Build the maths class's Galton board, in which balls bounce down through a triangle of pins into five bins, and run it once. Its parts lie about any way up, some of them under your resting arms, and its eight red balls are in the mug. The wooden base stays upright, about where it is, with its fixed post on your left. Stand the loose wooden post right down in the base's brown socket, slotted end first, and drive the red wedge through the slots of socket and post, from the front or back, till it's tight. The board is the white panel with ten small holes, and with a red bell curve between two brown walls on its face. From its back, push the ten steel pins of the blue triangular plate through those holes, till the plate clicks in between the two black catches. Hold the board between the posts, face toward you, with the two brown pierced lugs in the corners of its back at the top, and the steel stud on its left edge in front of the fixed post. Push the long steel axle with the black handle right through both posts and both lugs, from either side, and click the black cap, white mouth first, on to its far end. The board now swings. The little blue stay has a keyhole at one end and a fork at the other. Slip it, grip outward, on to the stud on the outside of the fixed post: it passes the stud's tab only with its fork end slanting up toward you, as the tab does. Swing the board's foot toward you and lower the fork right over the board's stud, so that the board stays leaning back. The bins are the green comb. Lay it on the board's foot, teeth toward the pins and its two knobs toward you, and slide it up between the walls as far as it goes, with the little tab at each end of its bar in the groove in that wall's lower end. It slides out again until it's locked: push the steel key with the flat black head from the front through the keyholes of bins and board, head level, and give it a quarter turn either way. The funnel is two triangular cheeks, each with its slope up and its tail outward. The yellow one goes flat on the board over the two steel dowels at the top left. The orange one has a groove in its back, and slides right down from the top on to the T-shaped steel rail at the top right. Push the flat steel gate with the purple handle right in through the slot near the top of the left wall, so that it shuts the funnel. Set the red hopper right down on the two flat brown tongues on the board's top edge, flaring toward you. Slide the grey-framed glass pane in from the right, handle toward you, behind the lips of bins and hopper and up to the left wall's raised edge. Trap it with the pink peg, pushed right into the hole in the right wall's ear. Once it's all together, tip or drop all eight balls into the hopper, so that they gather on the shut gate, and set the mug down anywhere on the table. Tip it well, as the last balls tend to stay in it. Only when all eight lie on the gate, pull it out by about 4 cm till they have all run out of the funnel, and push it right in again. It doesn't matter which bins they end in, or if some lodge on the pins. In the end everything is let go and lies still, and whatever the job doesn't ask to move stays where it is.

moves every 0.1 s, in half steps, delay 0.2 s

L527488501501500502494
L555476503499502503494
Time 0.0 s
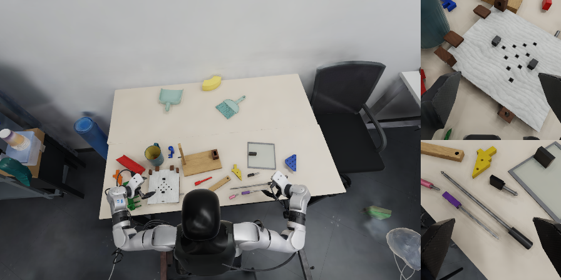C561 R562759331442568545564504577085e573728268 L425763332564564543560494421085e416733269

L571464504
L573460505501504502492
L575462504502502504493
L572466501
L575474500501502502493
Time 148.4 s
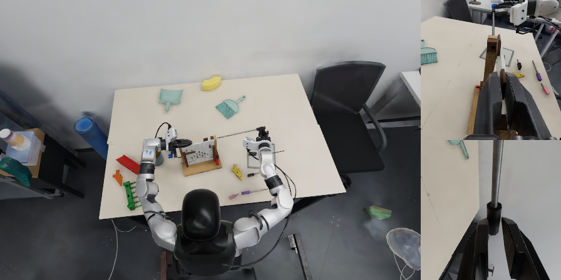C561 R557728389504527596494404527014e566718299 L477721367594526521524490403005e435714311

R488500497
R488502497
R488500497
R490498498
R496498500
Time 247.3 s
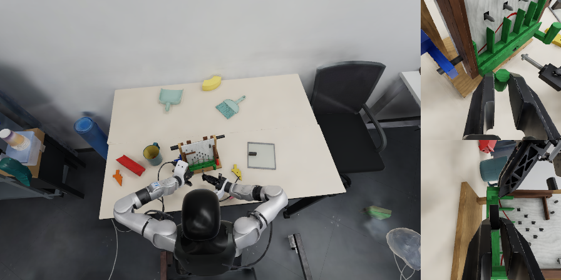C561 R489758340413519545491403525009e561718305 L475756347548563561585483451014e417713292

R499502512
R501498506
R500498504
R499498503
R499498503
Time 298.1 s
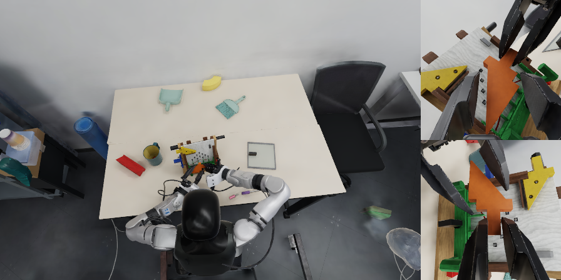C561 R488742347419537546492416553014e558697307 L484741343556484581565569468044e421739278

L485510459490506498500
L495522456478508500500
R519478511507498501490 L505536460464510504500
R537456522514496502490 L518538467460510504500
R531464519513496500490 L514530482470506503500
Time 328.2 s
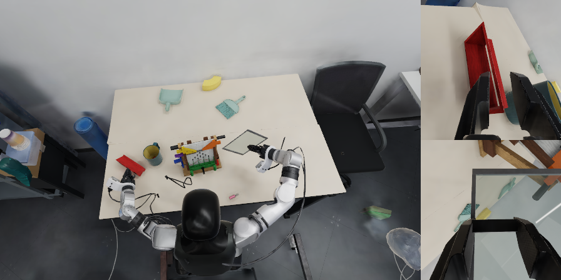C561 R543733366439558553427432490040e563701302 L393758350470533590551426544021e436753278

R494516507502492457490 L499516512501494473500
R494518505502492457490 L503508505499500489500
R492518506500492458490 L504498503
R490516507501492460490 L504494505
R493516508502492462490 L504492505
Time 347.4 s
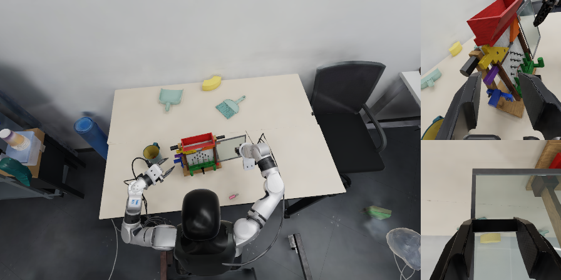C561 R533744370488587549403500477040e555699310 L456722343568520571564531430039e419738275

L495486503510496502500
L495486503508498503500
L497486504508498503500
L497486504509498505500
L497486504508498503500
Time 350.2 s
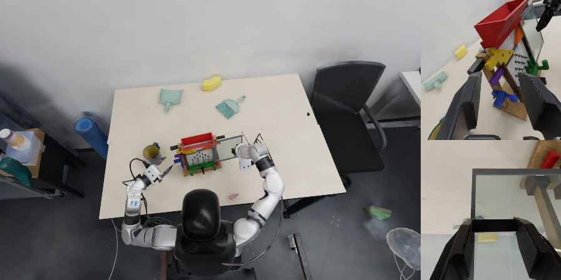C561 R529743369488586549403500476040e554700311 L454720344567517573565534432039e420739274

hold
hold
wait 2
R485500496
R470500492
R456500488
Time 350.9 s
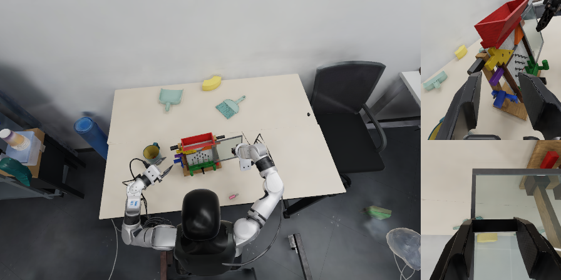C561 R529744369488586549403500476040e554700311 L454720344567517573565534432039e420739274

R454500487
R456500488
R462500489
R469500490
R481500493
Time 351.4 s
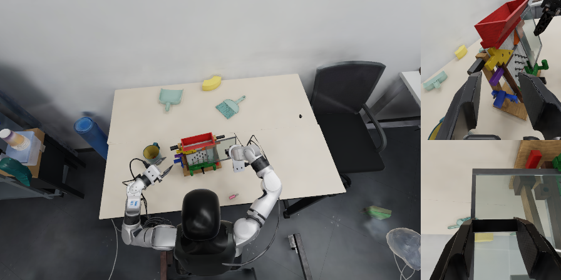C561 R520744367488586549403500476040e552700312 L454720344567517573565534432039e420739274

R484500494
R484500494
R481498493
R481498493
R480498494
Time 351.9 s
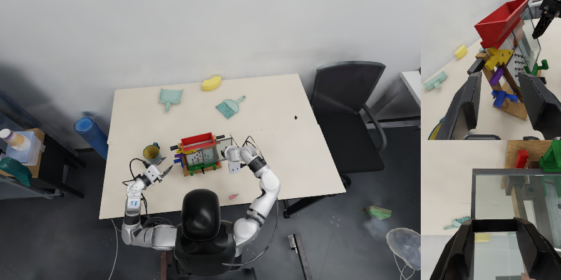C561 R516744366487586549403499476040e551701313 L454720344567517573565534432039e420739274

R487498495
R492496497
R496496497
R497496499
R497496499
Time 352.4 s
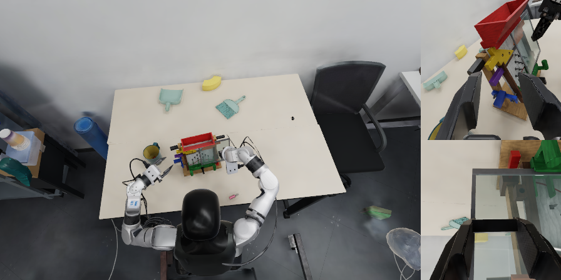C561 R514744366487586549403499476040e550701313 L454720344567517573565534432039e420739274

R497496499
R497498499
hold
hold
hold
hold
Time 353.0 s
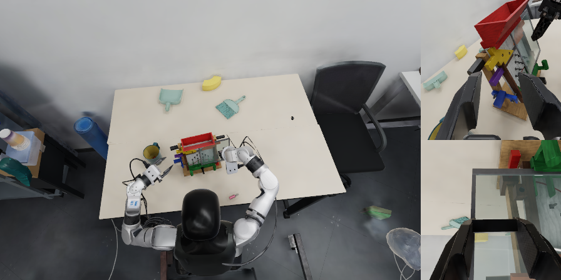C561 R514744366488586549403500476040e550701314 L454720344567517573565534432039e420739274

R487500495
R472500493
R463500491
R461500492
R475500494
R478500495
R478500495
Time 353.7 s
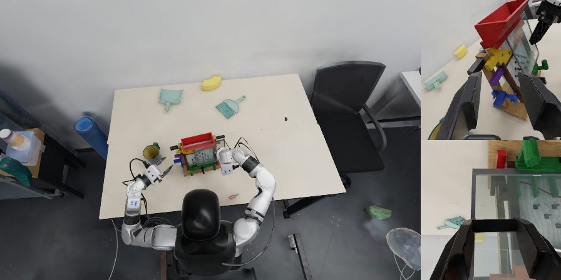C561 R507744364487586549403500476040e547701315 L454720344567517573565534432039e420739274

R476500496
R486500498
R490500498
R488500497
R483500497
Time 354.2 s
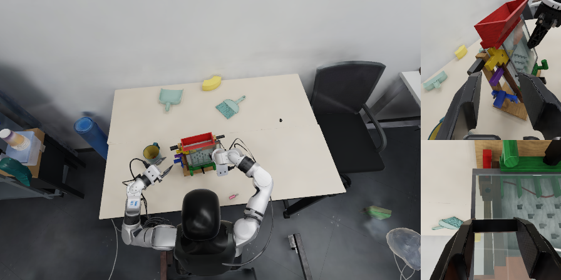C561 R503744363487586549403499476040e545701316 L454720344567517573565534432039e420739274

R483500497
R486500498
R493500499
hold
hold
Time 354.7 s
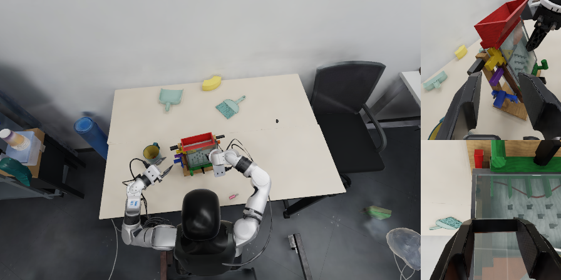C561 R500744362487586549403500476040e543701317 L454720344567517573565534432039e420739274

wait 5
R496498500499500498490
R493498499
R490500498
R488500497
R488500497
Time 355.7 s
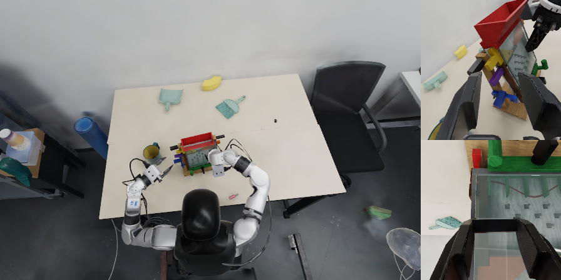C561 R499744362488586549403500476040e542701317 L454720344567517573565534432039e420739274

R488500497
R493500499
R496500500
hold
hold
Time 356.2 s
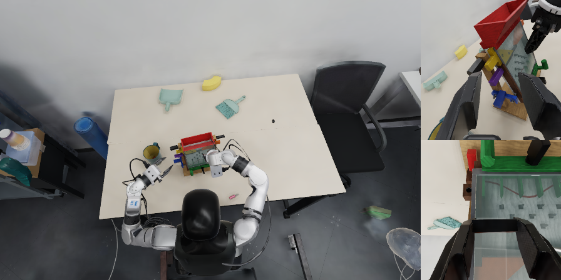C561 R497744362488586549403500476040e541701317 L454720344567517573565534432039e419738274

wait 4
R498500501500500500515 L475510516491490504500
R500500500500500500515 L449520533482482509500
R500500500500500500512 L453520531481482507500
R504502498 L448524531482480504500
R504502498 L441528535482478504500
R504502498 L449522529486480504500
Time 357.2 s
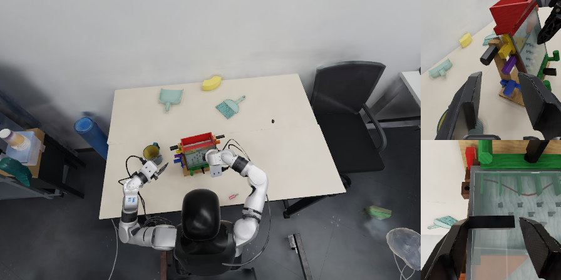C561 R497743362488586549403500476053e541701317 L447723348559526576570531435039e418736275

R507496486 L449530524492478497500
R508490474 L444538522497472495500
R504490476 L453530518500476496500
R505482460 L454532511507474492500
R511472444496500500500 L451540508514470487500
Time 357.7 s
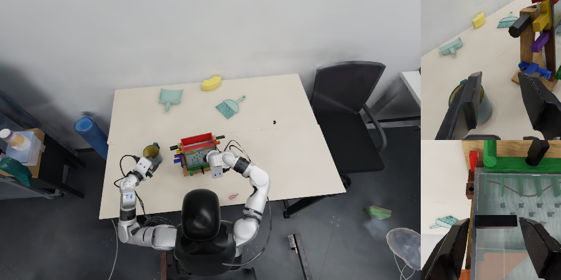C561 R498742359488586549403501476053e543700316 L436730353545532583581526447039e419737274

R514482436482506495496 L445548506520466482500
R508498438469512490500 L447544505524466484500
R512512450461518488492 L449546504524466484505
R515518457457520485494e475476503 L452546505524466484505
R517520461457522485494e475476503 L459556513519466484513
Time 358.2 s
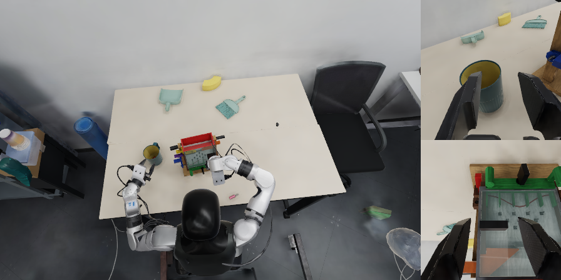C561 R501739348496593538402503481048e545697315 L425742354527517595594518471041e427747269

R520524462457524485500 L469564519515464484511
R519528460459528488495 L491568533505470487518
R516522464465530492500 L511566541498476487513
R510514475478522495500e490484498 L515546533497486493507
R509516476481526498500e496480495 L523548534495488494519
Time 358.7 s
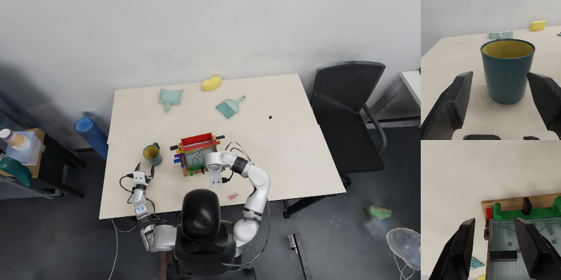C561 R504743340509599510400509497039e541694316 L419757359502507600600507498065e438755270

R511520472481534498500 L528550540494486492519
R510520475484528499500 L528540535495490494510
R508516479490532502493 L520520519
R507518477493538503493e510480489 L515504508
R508520474496546506500e515476484 L519496507
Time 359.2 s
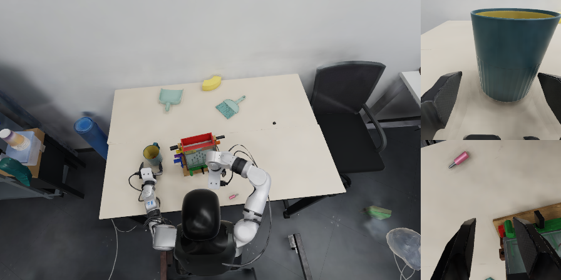C561 R506745335511599498402511516036e541692315 L420767364491513599600502508083e443756276

R509522473496548506500 L519494507
R512524474496548506500 L519492507
R509520476499548507500 L517492507
R508518479501548506500 L514492507
R508520479501548506500 L509494505
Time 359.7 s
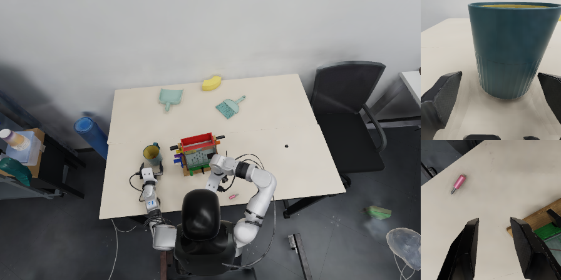C561 R508749330504600494413507548033e545689312 L422767365492513599600502508083e443756276

R508520479501546506500 L505496502
R509520478501546506500
R509520478500548504500
R509520478502548504500
R511524477504546500500
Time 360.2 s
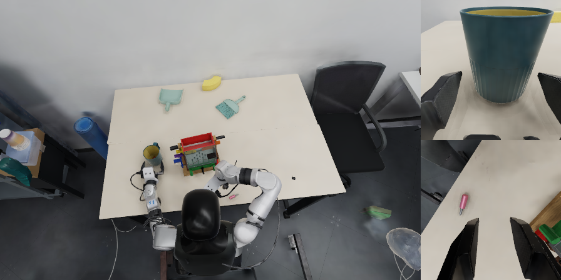C561 R510752325497600496435501576033e548688310 L423766365493512599600502507083e443756276

R517528474505546496500
R521538474508538485500
R526544475511532472500
R528546480513518463500
R533542486515510457500
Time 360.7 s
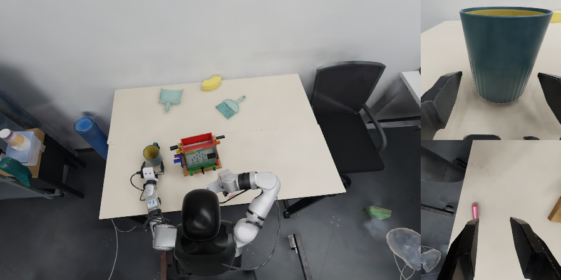C561 R512759321503600504460498592033e545691312 L423766365493512599600502507083e443756276

R524526495510506471500
R522522496509504473500
R521522497509502473500
R518526491507500472500e442510508
R519514498504502480500e460488499
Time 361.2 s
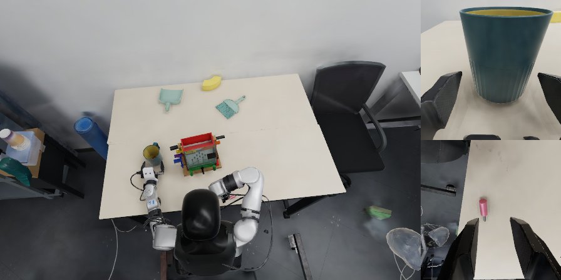C561 R515766319526596513461498592033e533696318 L423766365493512599600502507083e443756276

R520514495501504484500
R518520491501502484500
R514520493502500481500
R519520493503500479500e453498494
R520518495503502479500e449494491
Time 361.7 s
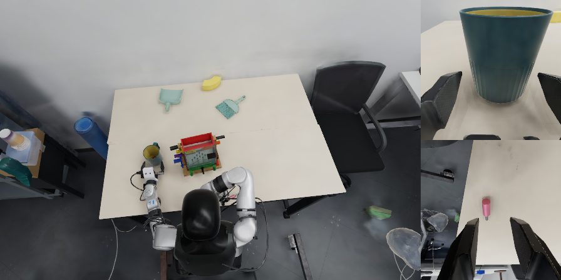C561 R517768318537591518459499591033e523698318 L423766365493512599600502507083e443756276

R517514494502504486500
R515510495500504491500
R512504497
R508502498
R509502500
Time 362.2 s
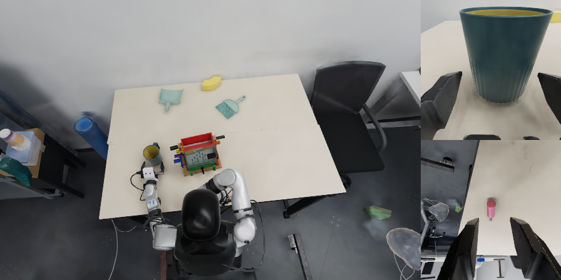C561 R518770318544587520459500591033e517697317 L423766365493512599600502507083e443756276

R509502500
R506502499
R504502498
hold
hold
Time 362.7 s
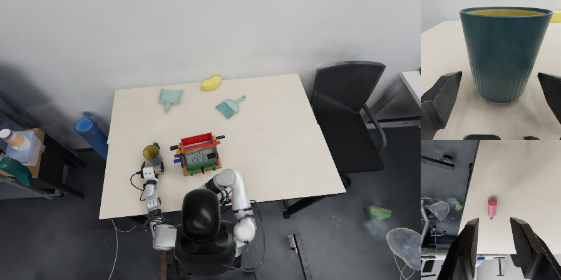C561 R519770318545587520459501591033e516698317 L423766365493512599600502507083e443756276

hold
R505518502498502501495 L499502516
R511530504498500501495 L500502529
R510528511 L500508529
R507520514e493504499 L495510522
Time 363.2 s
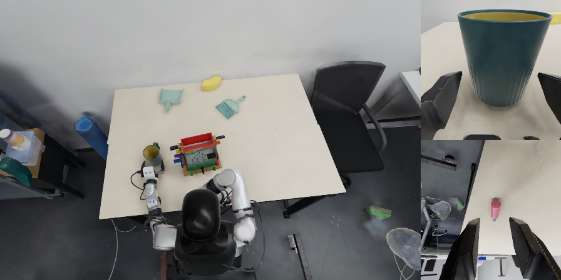C561 R520773317546587518460503592029e517699318 L423765368493511599600501506083e443756278

R506516513e490500498 L496510520
R506516508 L495508518
R503512507 L495506513
R501506506 L495504513
R501502506 L495504513
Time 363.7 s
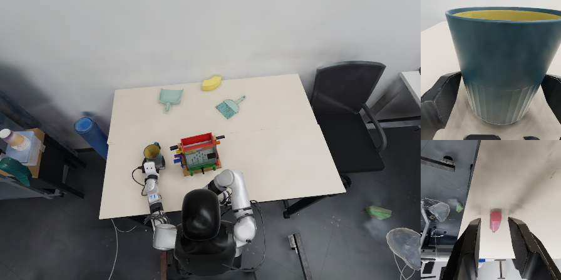C561 R522777318545587518460502592029e517701318 L423767372493512599600501507083e443754284

R500500504 L496504515
L495504513
L496502506
L496502502
R501500502502500499472 L496500502498500501460
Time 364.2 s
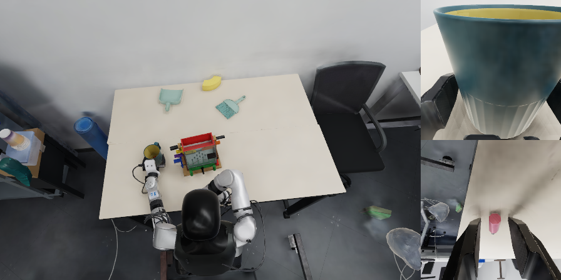C561 R522777319545587519459501591029e516701318 L423767375493512599600501507083e443753287

R500500500502500499472 L496500502498500501460
R500500500500502500486 L498500501498500501460
R501500497500502500490 L498500501500500500460
R499500498500502500490 L498500501500500500460
R499500498500500500490
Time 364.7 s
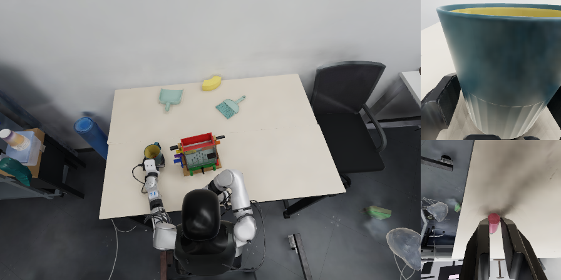C561 R522777319545587520459500591011e516701318 L423767375493512599600502507079e443753287

hold
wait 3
R495476503498496501490 L499476498
R489452505499494503490 L499452498
R483446521500478504490 L498424501501508506490
R478454533500464504490 L501408506502514513490
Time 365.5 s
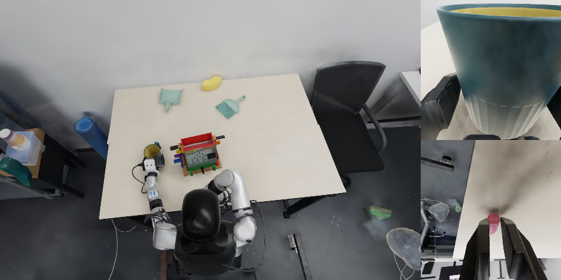C561 R521774319545587519459501591011e517699318 L423765375493514599600502507079e442752287

R482474528500470504490 L502438504501512511490
R481476531499468507490 L507444506502518514490
R482472533496464506490 L504434509503526521490
R481468540494456507490 L502416510503532530490
R483474535491454504490 L509418509501532530490
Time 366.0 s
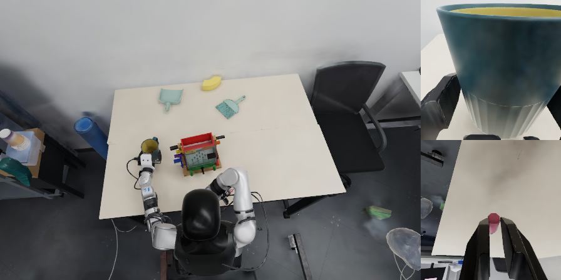C561 R518766325536589527440500580011e520689315 L422751376503514599599514495079e436749287

R487480528486456504490 L519420507502530528490
R491482527486456502490 L525420506502528528490
R496488520489468501490 L519442502503520521490
R496486520492470502490 L524442500505514520490
R495484522492470502490 L534436497507514519490
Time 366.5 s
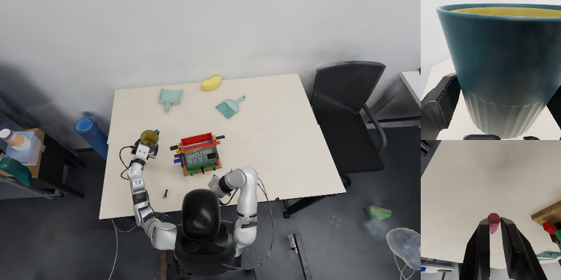C561 R515762330525593526421504561011e526681312 L425735378521516596591534474079e428741291

R494482525495470503490 L533432500507512519490
R494484525496468500490 L535432499507512519490
R494480525496466500490e539504497 L539432497508512521490
R494482525496470502490e539508499 L536436496509510518490
R491480527499468503490 L536436496509510518490
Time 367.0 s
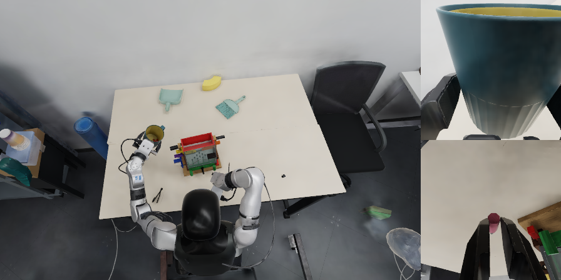C561 R514760333518596523410506543011e531679310 L433723378530518594581547465079e426735294

R489478528500464500490 L539432497507510519490
R491480524500468500490 L532436498506510517490
R493480528501466502490e525508497 L539444497506510522490
R493476528504464503490e528510498 L544446499506512526490
R492480526504470503490 L535456499506510522490
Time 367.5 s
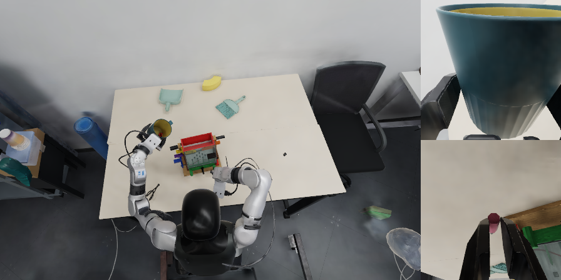C561 R512757337510597522402505519011e537680310 L443709378537519591568561459079e425727299

R490478525505466502490 L535472503506510526490
R489476528505462502490 L540482505504512531490
R491480524505472502490 L529480504505508524490
R491482524505472502490 L525486506504508522490
R491482524504472505490 L526488508505508524490
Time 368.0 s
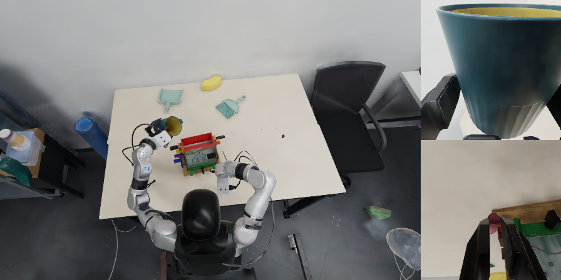C561 R511753341502597524400504495011e541681309 L454703378543526587547575455079e426720303

R491480524504470505490 L529484506507508523490
R492486526505480502490 L515488504504504514490
R493492528504488500490 L504490503
R494494529504494500490 L497486504
R493492528505494502490 L497484504505500496490
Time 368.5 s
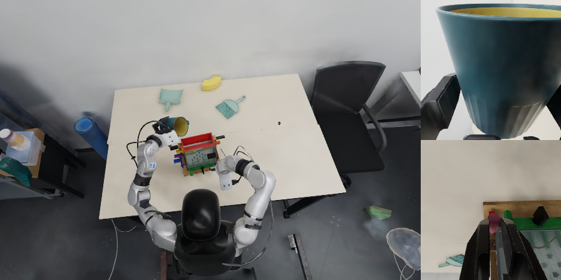C561 R509752344496597523402501479011e540682310 L459704379543532584533581452079e428717305

R493492528505496502490 L496482502505500496490
R494494525504496500490 L498482501506500495490
R494494525504496500490 L498484501505498497490
R497492521 L498488501
R497492517 L500496500
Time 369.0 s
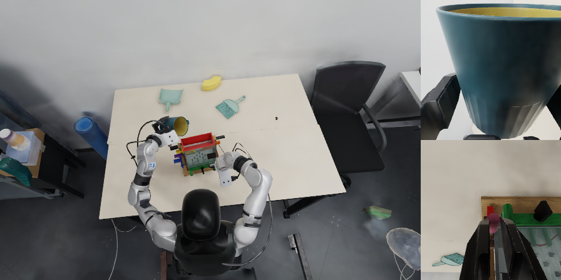C561 R508752348495597523403501476011e538683312 L458702379543530585534582454079e428717305

R499492512
R498492510
R500492509
R500492509
R499494507
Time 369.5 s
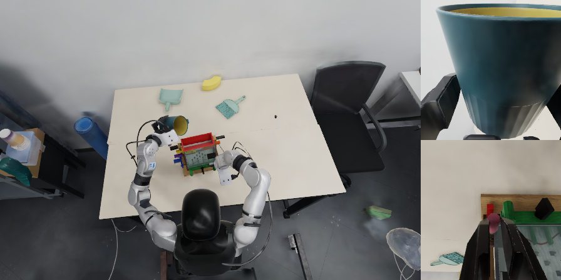C561 R508752349495597524403501475011e537684312 L458701379543529585534582454079e428717305

R498494505
R499496503
hold
hold
hold
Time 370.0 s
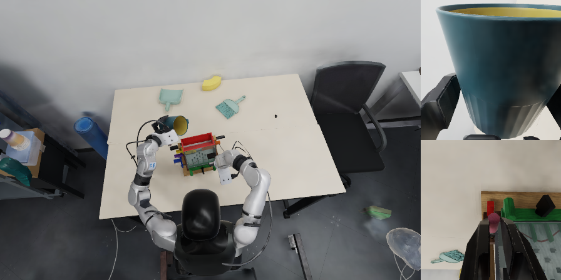C561 R508751350495597525403501475011e537684312 L458701379543529585535582454079e428717305

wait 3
R499502503
R497502508
R496504511
R495506509501502502490
R500508504
R499506503
R502506499
R501506497
